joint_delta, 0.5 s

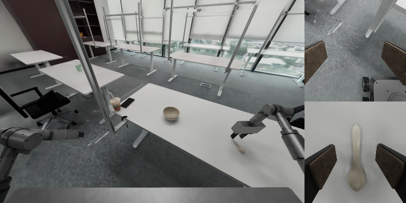R joints 104 -76 -62 -81 31 100 -13, 522 -612 54, 11 0 -99, 2 -100 0, 55. L joints 93 112 -87 -137 7 94 -13, 438 453 199, 57 2 -82, 3 -100 0, 78. Torso joints 199. Base. Camera 79 0 715, 79 0 -61, 0 -100 -1

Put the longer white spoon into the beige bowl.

R478484494508497466491484
